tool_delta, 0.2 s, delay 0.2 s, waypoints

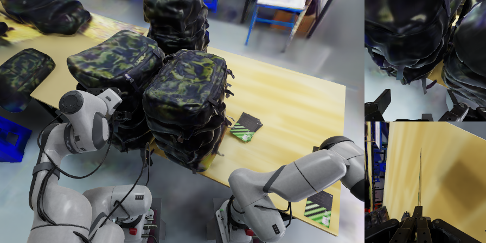R 863 1070 346, -10 58 81, 8 81 -58, 1. L -293 730 473, 3 90 44, 100 -3 0, 88. Camera 1250, -1 85 53, 100 1 0

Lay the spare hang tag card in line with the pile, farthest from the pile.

R542536496501497499499 L500500500500500500501
